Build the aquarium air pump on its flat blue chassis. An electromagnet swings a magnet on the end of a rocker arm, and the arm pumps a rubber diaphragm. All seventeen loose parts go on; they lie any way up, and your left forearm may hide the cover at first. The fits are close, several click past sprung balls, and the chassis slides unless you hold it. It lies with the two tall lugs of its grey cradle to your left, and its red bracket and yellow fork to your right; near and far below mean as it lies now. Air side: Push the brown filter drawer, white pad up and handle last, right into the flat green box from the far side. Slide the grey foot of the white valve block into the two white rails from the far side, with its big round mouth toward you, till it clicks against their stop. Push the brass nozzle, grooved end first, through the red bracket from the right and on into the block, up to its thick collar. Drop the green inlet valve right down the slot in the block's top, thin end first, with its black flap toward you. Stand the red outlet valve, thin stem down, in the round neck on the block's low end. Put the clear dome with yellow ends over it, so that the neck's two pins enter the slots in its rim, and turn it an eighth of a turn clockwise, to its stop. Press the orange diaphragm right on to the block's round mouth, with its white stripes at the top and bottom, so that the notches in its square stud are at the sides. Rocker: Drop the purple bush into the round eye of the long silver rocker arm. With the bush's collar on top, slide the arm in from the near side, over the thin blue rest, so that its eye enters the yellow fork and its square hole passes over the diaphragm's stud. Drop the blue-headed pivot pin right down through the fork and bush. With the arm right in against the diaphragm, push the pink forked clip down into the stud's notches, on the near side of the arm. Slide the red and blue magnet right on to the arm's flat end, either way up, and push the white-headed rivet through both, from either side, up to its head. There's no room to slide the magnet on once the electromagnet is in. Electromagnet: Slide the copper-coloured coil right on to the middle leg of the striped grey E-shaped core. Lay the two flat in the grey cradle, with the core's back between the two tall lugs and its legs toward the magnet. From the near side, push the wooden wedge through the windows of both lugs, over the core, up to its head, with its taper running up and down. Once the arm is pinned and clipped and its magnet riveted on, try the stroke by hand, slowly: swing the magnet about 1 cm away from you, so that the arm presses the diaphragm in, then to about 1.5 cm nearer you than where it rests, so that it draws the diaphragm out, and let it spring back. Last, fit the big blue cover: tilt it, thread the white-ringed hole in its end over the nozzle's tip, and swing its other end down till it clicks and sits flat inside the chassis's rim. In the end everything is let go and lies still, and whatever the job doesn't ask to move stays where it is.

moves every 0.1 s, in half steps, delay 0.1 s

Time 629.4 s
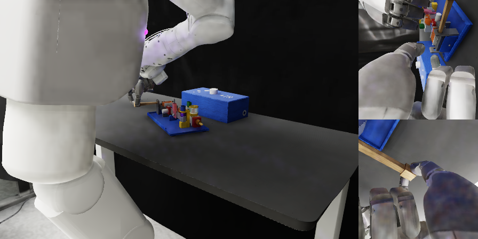C518 R458579526505600506535503406013e520498448 L465566551547525415548573548020e377489540

R504498502
hold
hold
hold
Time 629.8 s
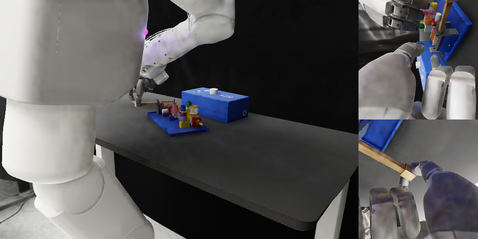C518 R459578526505600506535503406013e520498448 L465566551547525415548573548020e377489540

L502502499e503500500
L509504496493498505500e512500504
L518506495487496509500e523498506
L525510490484496516500e535494507
L531508488482496520500e543490509
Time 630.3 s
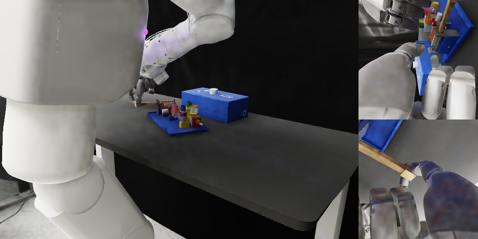C518 R459578526505600506535503406013e520498448 L467567550548522415543579544020e381489541

L532506490481496521500e549486510
L532504490481498525500e553482509
L530498491482498527500e555478508
L528492495483498524500e555474505
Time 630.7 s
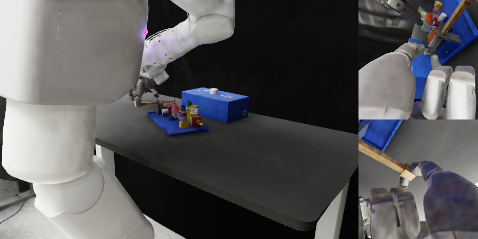C518 R459578526505600506535503406013e520498448 L474569548547517413526591532020e391485543

L524488500487500524500e554472504
L521484502491500521500e548470503
L518480505491500519500e542472500
L515480507493500515500e535476497
